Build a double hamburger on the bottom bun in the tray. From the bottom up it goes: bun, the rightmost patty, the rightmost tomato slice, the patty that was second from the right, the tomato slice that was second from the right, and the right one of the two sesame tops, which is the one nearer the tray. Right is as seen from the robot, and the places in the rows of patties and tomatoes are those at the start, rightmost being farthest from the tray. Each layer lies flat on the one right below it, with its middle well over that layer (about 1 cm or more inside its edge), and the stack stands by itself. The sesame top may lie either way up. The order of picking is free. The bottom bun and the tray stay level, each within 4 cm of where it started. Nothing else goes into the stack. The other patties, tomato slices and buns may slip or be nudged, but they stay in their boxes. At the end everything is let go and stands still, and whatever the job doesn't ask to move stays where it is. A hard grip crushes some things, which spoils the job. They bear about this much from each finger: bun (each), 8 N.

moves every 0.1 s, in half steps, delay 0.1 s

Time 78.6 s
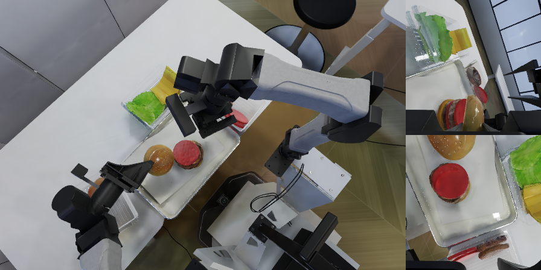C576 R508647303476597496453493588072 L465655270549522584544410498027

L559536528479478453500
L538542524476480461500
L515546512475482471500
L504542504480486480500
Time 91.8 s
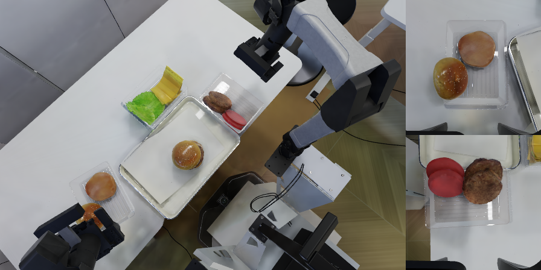C576 R541659342469593478429493570072 L431664222475589539585502552073

L506590501489500489500
L512584497487500489500
L506572505491500491500
L501566508491500491500
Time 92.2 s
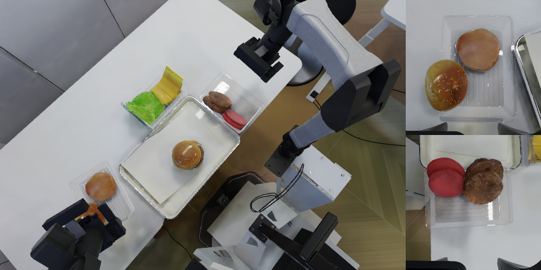C576 R541659342469593478429493570072 L429672224475589539585502552073

L504562504489500489500
L503550506491500491500
L501540510493500493500
L501534512493500493500
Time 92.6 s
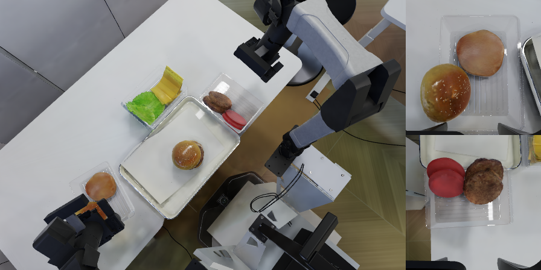C576 R541659342469593478429493570072 L427677226476589538586501552073

L499528514495500493500
L501520510
L503514506
L513500495
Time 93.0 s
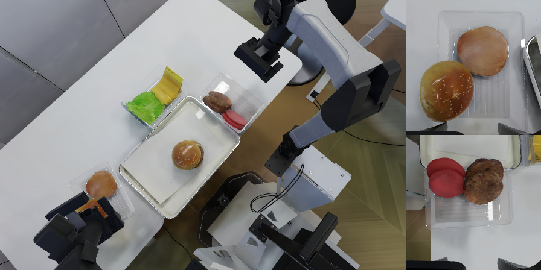C576 R541659342469593478429493570072 L426678226477591536586501552073

L520486484
L522454478
L520422482
L511402487
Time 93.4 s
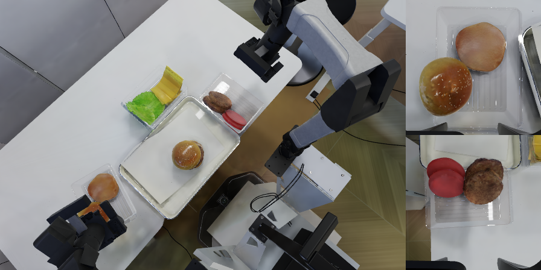C576 R541659342469593478429493570072 L430675223481592533586499552073

L505396488505500507500
L505418488
L503438492
L501470494
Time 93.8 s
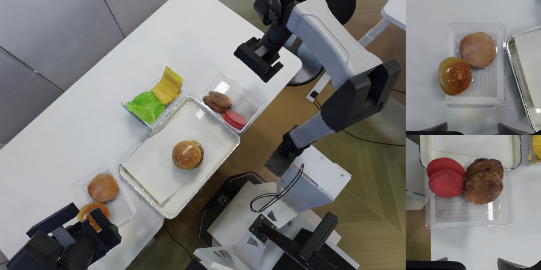C576 R541659342469593478429493570072 L432658220479591535585500552073

L498490498
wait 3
L504520496
L511536493
L520564486
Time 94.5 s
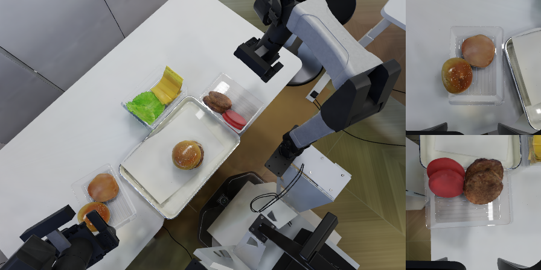C576 R541659342469593478429493570072 L432655220477590536586501552073

L530588479494500495500
L528580481493500493500
L526576485493500493500
L519574490
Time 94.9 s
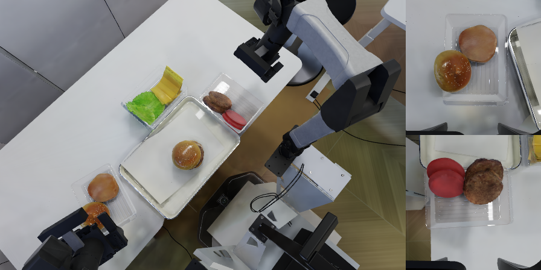C576 R541659342469593478429493570072 L434665218477590536586501552073

L517578490
L517578490494500495500
L513570493494500495500
L513566493494500495500
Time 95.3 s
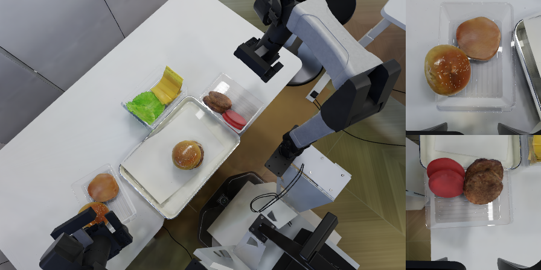C576 R541659342469593478429493570072 L434674218476590537586501552073

L508556499494500495500
L506550501493500493500
L504542504491500493500
L501538506491500491500
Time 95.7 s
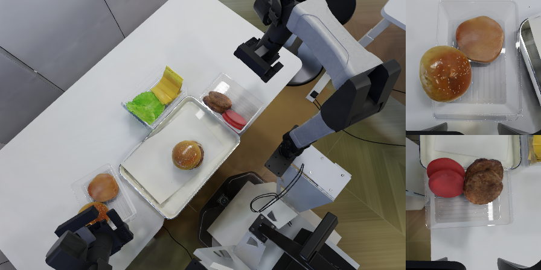C576 R541659342469593478429493570072 L433678219475589538586501552073

L497530512493500493500
L492522517494500495500
L486512523
L485508527
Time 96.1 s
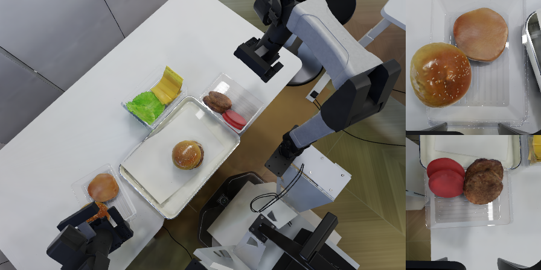C576 R541659342469593478429493570072 L432681220479591535586500552073

L490508521
L492510519
L492510519
L490512521
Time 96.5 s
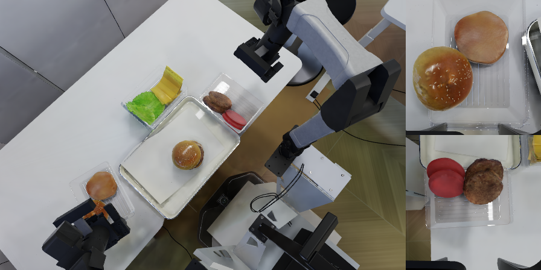C576 R541659342469593478429493570072 L430681222478591536586500552073

L492512519
L494512519
L496512516
L499512514
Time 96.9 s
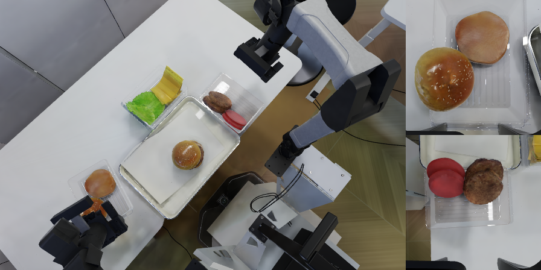C576 R541659342469593478429493570072 L428681224478591536586500552073

L501512510
L501512510
L501512510
L501512510
L501510506
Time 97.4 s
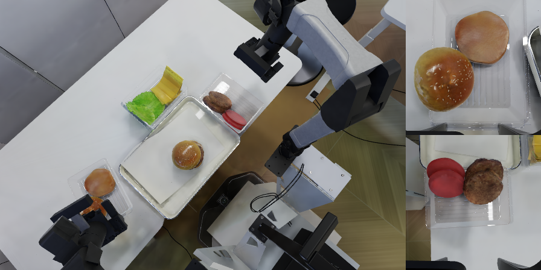C576 R541659342469593478429493570072 L428681225479591535586500551073

L502506504
hold
hold
hold
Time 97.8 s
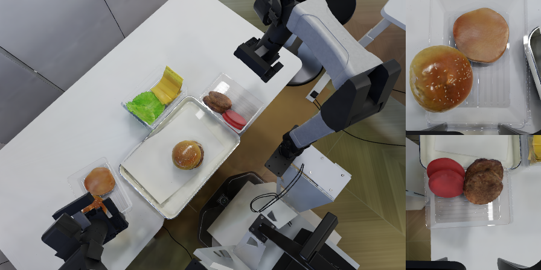C576 R541659342469593478429493570072 L429682226479591535586500552073

hold
L503500494
L507500489
L512500477
L520500468
L527488459
L529478453
L527458451
